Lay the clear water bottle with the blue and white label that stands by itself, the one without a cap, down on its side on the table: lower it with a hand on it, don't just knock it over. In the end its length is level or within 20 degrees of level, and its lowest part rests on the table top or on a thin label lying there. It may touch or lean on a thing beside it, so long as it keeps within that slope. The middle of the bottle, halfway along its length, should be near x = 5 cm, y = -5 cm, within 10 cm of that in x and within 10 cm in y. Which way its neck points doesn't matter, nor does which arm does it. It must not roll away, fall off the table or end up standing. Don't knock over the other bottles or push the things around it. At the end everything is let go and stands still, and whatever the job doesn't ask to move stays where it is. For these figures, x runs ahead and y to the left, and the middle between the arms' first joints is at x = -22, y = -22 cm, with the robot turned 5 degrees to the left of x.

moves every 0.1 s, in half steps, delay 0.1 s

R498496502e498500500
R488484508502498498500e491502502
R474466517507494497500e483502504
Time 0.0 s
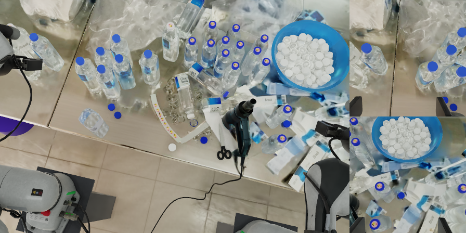C574 R610710302512588546597499476089e557667161 L394708352512588547598498478090e376666202

R452444528511490496500e472504506
R429420539515486495500e457508509
R407402546518482492500e444512512
R386392552521478490500e431516515
R360390554521474488500e420522517
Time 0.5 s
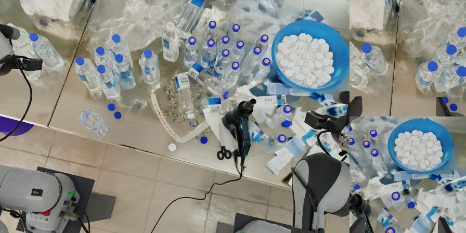C574 R598700309510584553599498484089e553667162 L394708352512588547598498478090e376666202

R334394554522468486500e414530519
R305404554522464486500e409536520
R279420552520458486500e405542521
R255444548518454486500e402548525
R237472546514450485500e401554529
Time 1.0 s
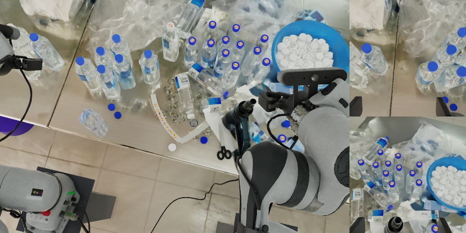C574 R557683323499575566599492510089e538671167 L394708352512588547598498478090e376666202

R224502541509448486500e402558533
R217536533507446485500e403560537
R215566525503444488500e407564538
R222596514500444490500e411568539
R234620504496446491500e417570540
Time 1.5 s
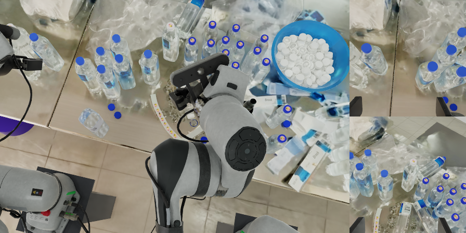C574 R506690329481574565590487542089e525677172 L394708352512588547598498478090e376666202

R251640494493448494500e421572539
R270652484491450496500e427572539
R294658475490454500500e434572538
R320654471487460501500e441570534
R348644467489464504500e450566532
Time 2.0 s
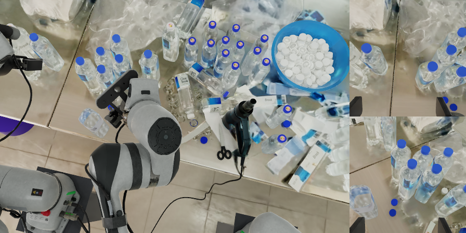C574 R454724324460579546568492572089e514687179 L394708352512588547598498478090e376666202

R374626469489470504500e457562527
R398604472491476504500e464556523
R423578478493482505500e471548518
R449546488497486503500e479540512
R471520500502492502500e484534507
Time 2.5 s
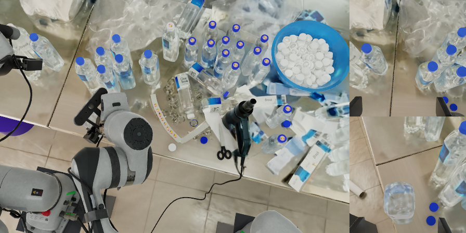C574 R435746317453582532557500582089e509692183 L394708352512588547598498478090e376666202

R485502505503496503500
R490494508
R492494508
R494494507
R494494507
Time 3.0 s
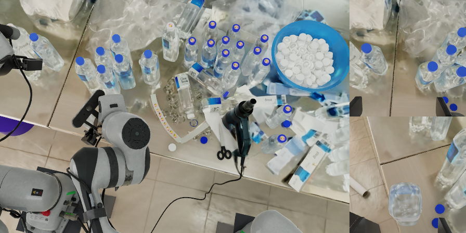C574 R434747317452582531556501583089e508693184 L394708352512588547598498478090e376666202

R496494507
R500496508
R501496506
R501498504
hold
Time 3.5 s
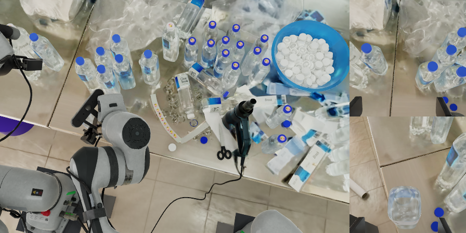C574 R433747318451581533555499583089e507696184 L394708352512588547598498478090e376666202

hold
hold
hold
hold
hold
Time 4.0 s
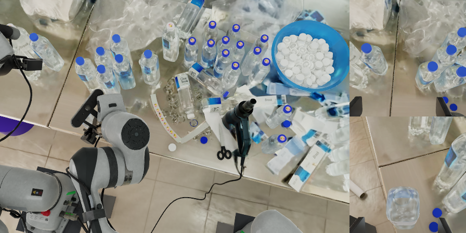C574 R434747318451581533555499583089e507697183 L394708352512588547598498478090e376666202

hold
hold
hold
hold
hold
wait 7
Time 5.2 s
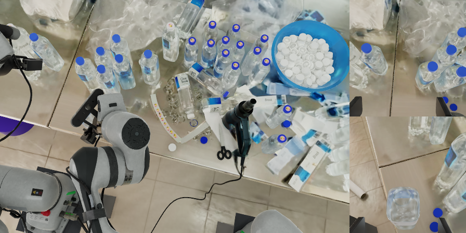C574 R433746318451581533556500583089e507697184 L394708352512588547598498478090e376666202

hold
hold
R502504498
hold
hold
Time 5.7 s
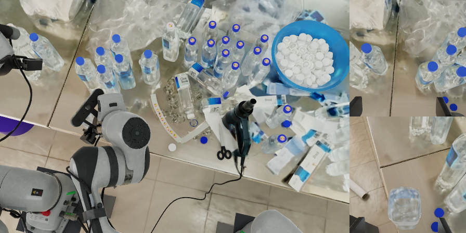C574 R433747318451581532555501583089e507696184 L394708352512588547598498478090e376666202

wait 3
R495520503505498505500
R490540506509498512500
R486558509512498517500
R489566512515500516500
R489566512515500514500
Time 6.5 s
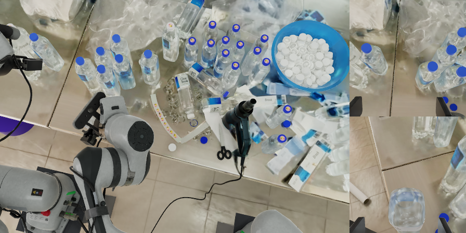C574 R431754318445576533554502584089e506698183 L394708352512588547598498478090e376666202

R488562516516502512500
R488560518516502512500
R488562524516502510500
R489566528515502506500
R492564533514502503500
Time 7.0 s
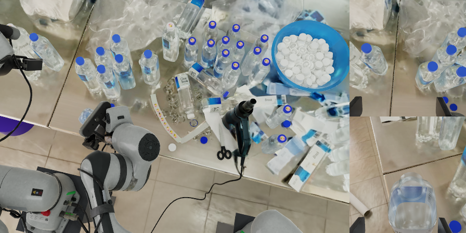C574 R427766318438569536553504584089e505702183 L394708352512588547598498478090e376666202

R493548531512502501500e483552512
R487540532510502500500e484542517
R483534529508502500500
R482530527508502502500
R484526525508500502500
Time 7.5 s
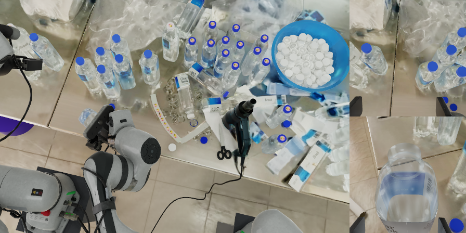C574 R427774319438568538554503584089e504706185 L394708352512588547598498478090e376666202

R486524524508500500500
R488522524508500500500e488526516
R488522524508502500500e488526516
R488524524506502499500
R487520522
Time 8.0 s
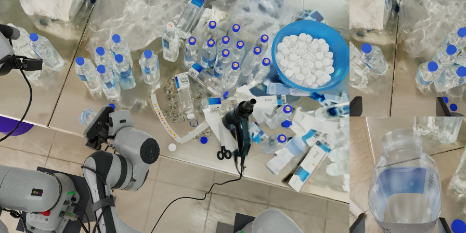C574 R426778320438568539554502584089e503707186 L394708352512588547598498478090e376666202

R489514520
R489508520506500501500
R492504519506500501500
R492504517506500501500
R492504517506500501500
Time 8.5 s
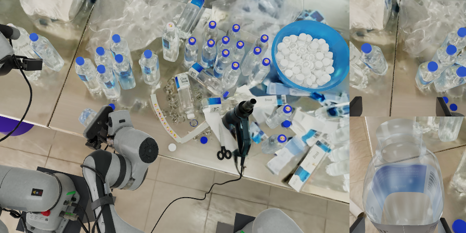C574 R425779321438568538554502584089e502707188 L394708352512588547598498478090e376666202

R492504517506500501500
R494506515506502499500
R497506514
R498506508
R499504504
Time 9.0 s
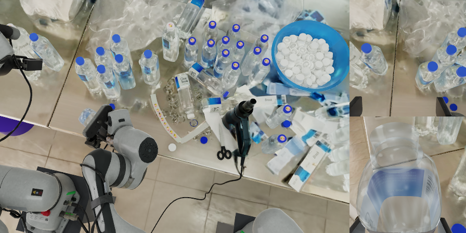C574 R424780323437567540554500584089e502709188 L394708352512588547598498478090e376666202

hold
hold
R500494498
R500494498
R501494496
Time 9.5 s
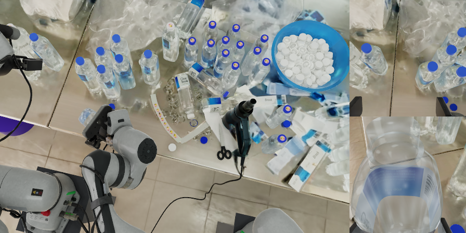C574 R424781323438567541554499584089e501711188 L394708352512588547598498478090e376666202

R501494496
R501494496
R501496496
R501498494
R501500494
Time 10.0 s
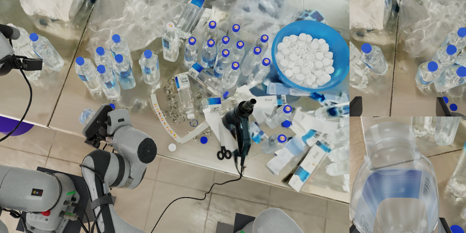C574 R424780324438567541555500584089e501711188 L394708352512588547598498478090e376666202

R501500494
R503500495
R503500497
R505500497
R505500497
R505500497
R505500497498500500460
R505500497498500500460
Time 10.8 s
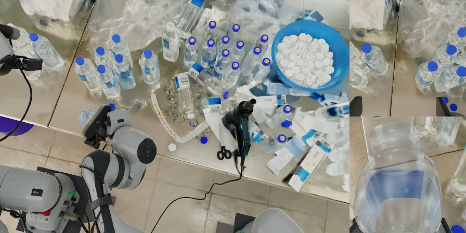C574 R424780323438567541555500584089e501711188 L394708352512588547598498478090e376666202

R503500497498500500460
R503500497498498500460
R501500496498498500460
R499500496498498500460
R499500496500498500460
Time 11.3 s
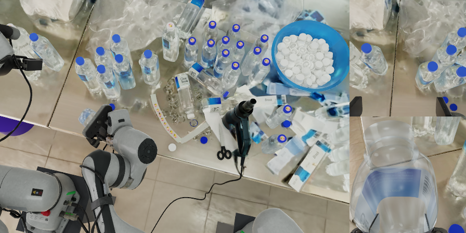C574 R424780323438567541555500583058e502710188 L394708352512588547598498478090e376666202

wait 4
R498486498496504501490
R500472500491508504490
R500460502480520508490
R499450504472530514490
R496444509467538517490
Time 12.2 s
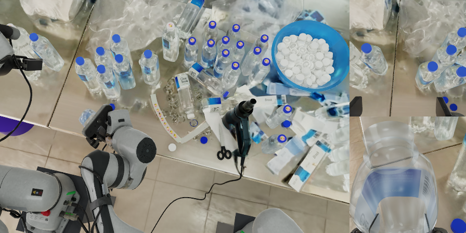C574 R425779322440570539560507580058e502707188 L394708352512588547598498478090e376666202

R496442516466540521490
R495452521468542521490
R498460528468544521490
R496470534469546520490
R496476536469546520490
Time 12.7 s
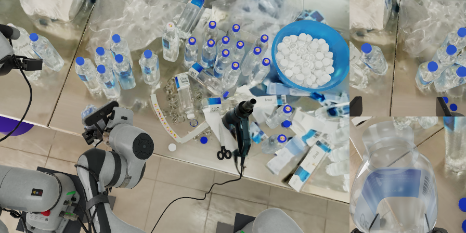C574 R426775320442574535575531558058e503698190 L394708352512588547598498478090e376666202

R491480537471546520490
R488478536471544520490
R486478536471544520490
R485478538471544520490
R490478537470544522490
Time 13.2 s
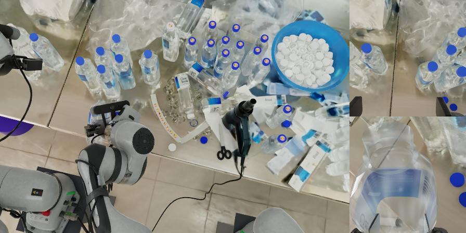C574 R429777321445577533583546531058e504693193 L394708352512588547598498478090e376666202

R494478536470546522490
R501480533470546522490
R505482530471546520490
R514484528471544520490
R521486523469544520490
